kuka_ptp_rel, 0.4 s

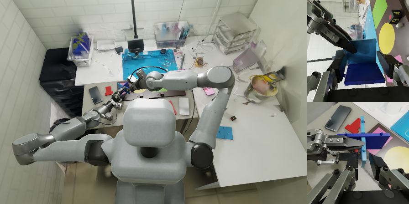R joints -128 -72 90 101 126 -22 12, 480 177 142, 27 58 -77, 84 -53 -11, 24. L joints 69 -8 1 -119 23 1 -23, 481 197 124, 84 -53 -11, -14 -2 -99, 56. Camera -187 -14 1140, 50 1 -87, 4 -100 1

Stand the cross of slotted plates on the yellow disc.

R: PTP_REL {A1 -0.59, A2 -0.63, A3 -0.12, A4 -0.58, A5 -0.21, A6 0.40, A7 0.06}
R: GRIP(23.2)
L: GRIP(15.3)
